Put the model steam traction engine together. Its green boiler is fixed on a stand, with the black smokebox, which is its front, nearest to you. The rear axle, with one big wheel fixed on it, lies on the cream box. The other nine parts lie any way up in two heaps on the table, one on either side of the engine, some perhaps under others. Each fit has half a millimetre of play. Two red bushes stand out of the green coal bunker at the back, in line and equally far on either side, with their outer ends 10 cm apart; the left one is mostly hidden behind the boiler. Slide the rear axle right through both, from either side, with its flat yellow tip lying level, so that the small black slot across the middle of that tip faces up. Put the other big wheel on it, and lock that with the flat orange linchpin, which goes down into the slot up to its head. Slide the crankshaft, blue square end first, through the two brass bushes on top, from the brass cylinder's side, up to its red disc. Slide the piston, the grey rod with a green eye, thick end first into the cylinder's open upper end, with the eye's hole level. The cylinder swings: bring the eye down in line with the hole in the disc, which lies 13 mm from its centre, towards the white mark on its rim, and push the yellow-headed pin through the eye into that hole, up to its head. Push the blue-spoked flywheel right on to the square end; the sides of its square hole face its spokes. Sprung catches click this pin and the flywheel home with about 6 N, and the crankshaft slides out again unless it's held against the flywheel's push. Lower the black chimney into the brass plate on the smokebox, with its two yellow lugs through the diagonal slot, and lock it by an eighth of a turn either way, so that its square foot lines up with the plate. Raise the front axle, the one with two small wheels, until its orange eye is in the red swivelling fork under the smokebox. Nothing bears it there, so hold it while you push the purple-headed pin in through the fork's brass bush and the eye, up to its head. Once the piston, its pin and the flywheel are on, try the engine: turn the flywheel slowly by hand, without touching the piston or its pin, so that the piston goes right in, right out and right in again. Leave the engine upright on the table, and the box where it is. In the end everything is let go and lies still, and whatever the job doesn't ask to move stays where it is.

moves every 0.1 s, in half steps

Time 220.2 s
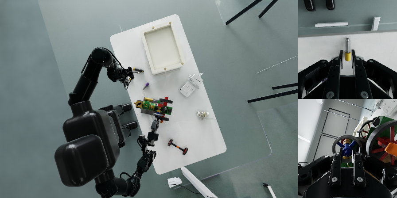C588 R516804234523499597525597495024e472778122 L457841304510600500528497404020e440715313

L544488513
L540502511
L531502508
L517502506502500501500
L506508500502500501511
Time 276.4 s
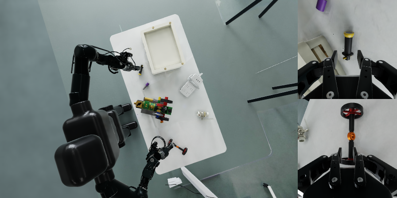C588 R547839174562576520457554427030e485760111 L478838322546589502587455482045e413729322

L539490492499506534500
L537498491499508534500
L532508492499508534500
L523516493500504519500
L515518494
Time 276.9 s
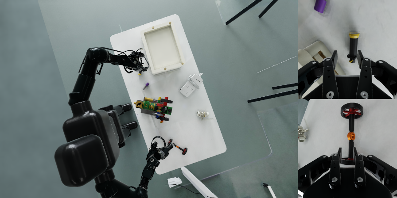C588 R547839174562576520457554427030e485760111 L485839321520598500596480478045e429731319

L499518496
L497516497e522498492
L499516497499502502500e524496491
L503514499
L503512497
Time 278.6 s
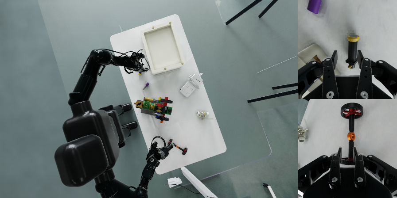C588 R547839174562576520457554427030e485760111 L485845321519598500596481478045e433733317

L500516500
L500516500
L498514499
L498514499e515502492
L500510500e515498492
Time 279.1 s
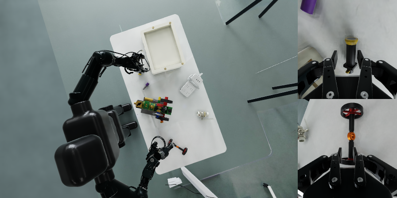C588 R547839174562576520457554427030e485760111 L485848321518598499596482478045e435735316

L504508501
L504510499
L500510500
L501506498
L504504499
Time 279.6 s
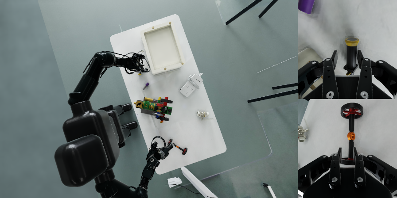C588 R547839174562576520457554427030e485760111 L485850321518598499596482478045e437736315

L504502499
L504500499
L505496497
L507492498
L509490499e512488496
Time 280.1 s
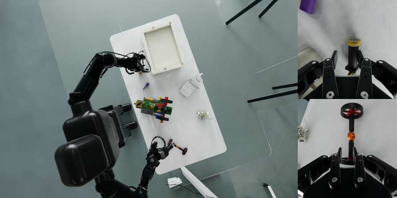C588 R547839174562576520457554427030e485760111 L486850320518598499596482478045e437736315

L509490499e514488496
L509490497
L509490497
L507490498
L507490498
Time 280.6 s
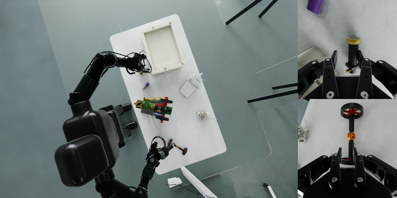C588 R547839174562576520457554427030e485760111 L488848320518598499596482478045e439734314

L503486499
L499484502
L496486499
L493490496
L490492492e504482499
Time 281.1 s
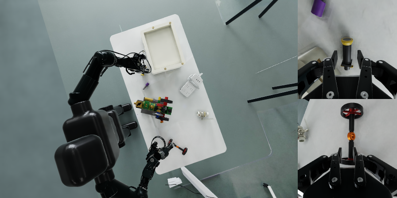C588 R547839174562576520457554427030e485760111 L487846319518598499596482478045e438732315

L491492495e504482499
L497494497
hold
hold
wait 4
L506502500500498500492
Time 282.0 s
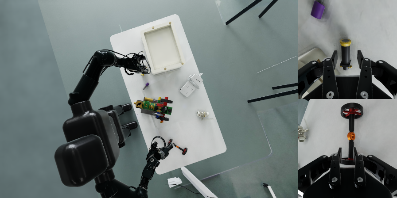C588 R547839174562576520457554427030e485760111 L486845318518598500596482478044e439730315

L512502502500498500492
L513504500500500500495
L507510498
L503514497
L503512497
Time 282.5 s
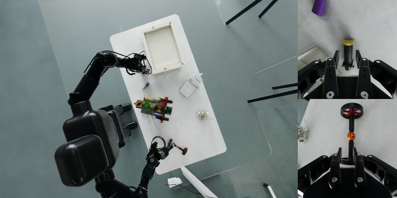C588 R547839174562576520457554427030e485760111 L488846319519598500596482478039e440731314

L501512496
L501514496
L499514496
L501514496
L501516496
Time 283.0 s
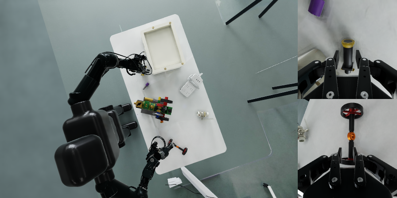C588 R547839174562576520457554427030e485760111 L489849319519598500596482478039e441734313

L499514496
L499510496
L501508498
L501506498
L499504496
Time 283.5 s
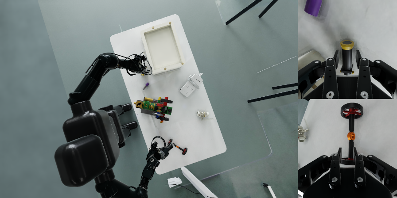C588 R547839174562576520457554427030e485760111 L488851319519598500596482478039e442736313

L499502496500498500461
L501502496500498500461
L501502496498500499475
L501500496498500499480
L499500497500500500480e508496496
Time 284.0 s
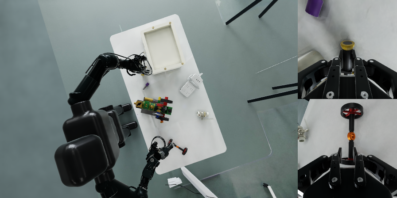C588 R547839174562576520457554427030e485760111 L489851319519598500596481479021e442736313

L499502497500500500480e508496496
hold
hold
L500500500
hold
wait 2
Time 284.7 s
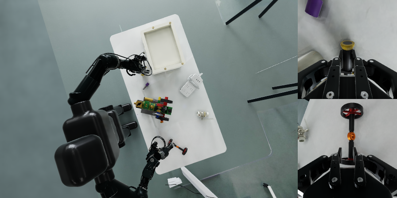C588 R547839174562576520457554427030e485760111 L489851318519598500596482479021e442734313

L500472500
L501444498
L503428491485492495490
L502430475470486494490
L498436470468484494490
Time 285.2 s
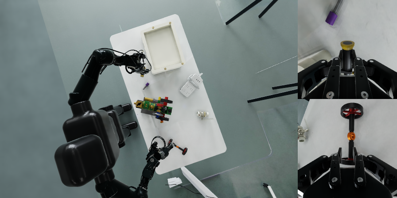C588 R547839174562576520457554427030e485760111 L488838313521597487597478487021e437726316

L500440462468484494490
L496444454466484493490
L499446453466486493490
L497448453466486493490
L497448453466484493490
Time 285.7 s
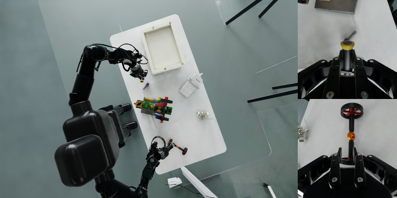C588 R547839174562576520457554427030e485760111 L488824300530587461595471508021e427721319

L495448452466484495490e475478504
L495450452466486495490e478480503
L497448453468486494490
L495448452468484494490
L494450449466484495490
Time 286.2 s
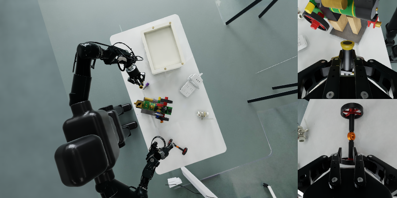C588 R547839174562576520457554427030e485760111 L487810286540570441591472530021e421718321

L496450450466486495490
L496450450466486493490
L494450449466486493490
L494450449466484495490
L496450450466484495490
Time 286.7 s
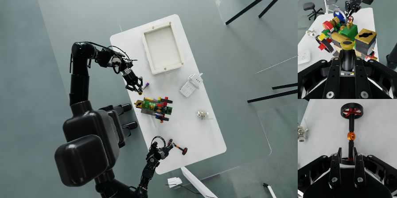C588 R547839174562576520457554427030e485760111 L486797272552546428585480549021e415718322

L496450450466486495490
L494450449466486495490
L494450449466484495490
L494450449464484494490
L494456447466486495490
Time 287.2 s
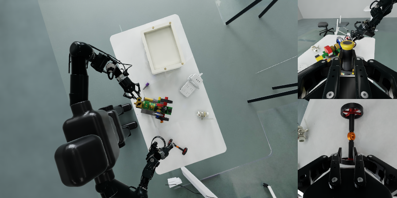C588 R547839174562576520457554427030e485760111 L485783259564520426576493564021e412720322

L494462443465486497490
L494486462477492499490
L495510484492498499490
L501518498e493524502
L501516498e489524501
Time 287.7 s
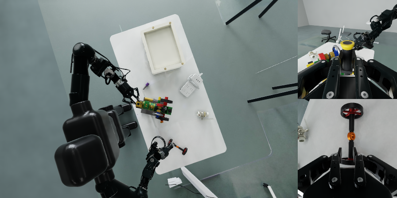C588 R547839174562576520457554427030e485760111 L485782252568509427573500568021e413726322

L500516500
L499516497497500501490
L501512498
L500506500
Le487506500
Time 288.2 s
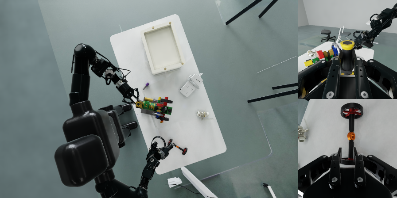C588 R547839174562576520457554427030e485760111 L484785251568508427573501568021e413729322

Le487506500
hold
hold
hold
hold
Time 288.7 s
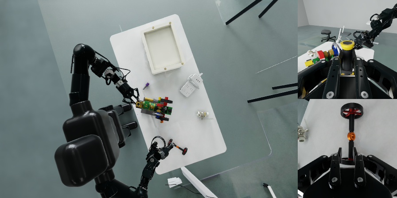C588 R547839174562576520457554427030e485760111 L485785252568508427573501568021e412729322

hold
hold
hold
L500506500
L502512501500498500490
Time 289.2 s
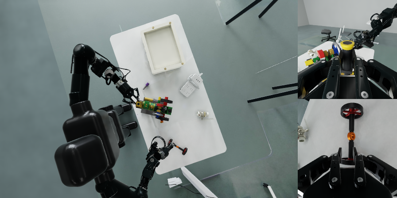C588 R547839174562576520457554427030e485760111 L485785252568508427573501569021e412730322

L502510501
L500510500
L500512500499498497490e488522498
L501508498e484522499
L498506499
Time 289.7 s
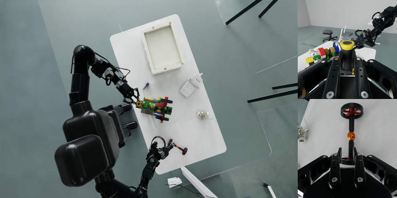C588 R547839174562576520457554427030e485760111 L485788252569507428572501570021e410733322

L500504500
L500504500
L501506498
L501508498e486514497
L500508500e484516499
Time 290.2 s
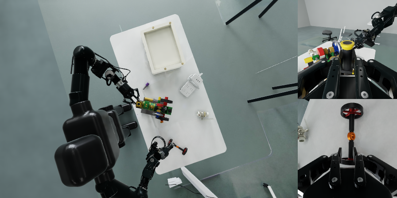C588 R547839174562576520457554427030e485760111 L485788252569507428572501569021e409735322

L501510504
L501512503
L500500500500500500490
L500500500
hold
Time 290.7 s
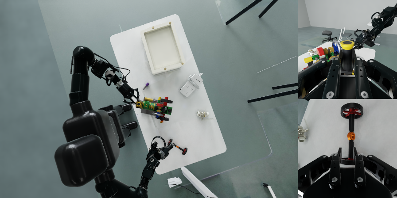C588 R547839174562576520457554427030e485760111 L485788252569506428572501569021e409736322

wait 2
L499502502499500497490
L499504504
L499506502
L503504505
L503504503e486512497
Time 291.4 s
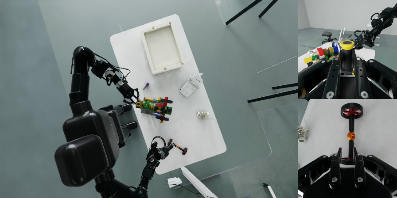C588 R547839174562576520457554427030e485760111 L485789252569505427573501569021e409737321

L502502501e482514496
hold
L500500500
L498500499
L496500501
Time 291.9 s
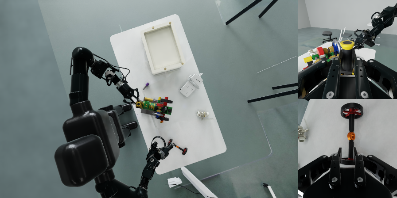C588 R547839174562576520457554427030e485760111 L485789252569505428572501569021e406738321

hold
L497500503e484510497
L499500504e482510496
L501500504
L503502503
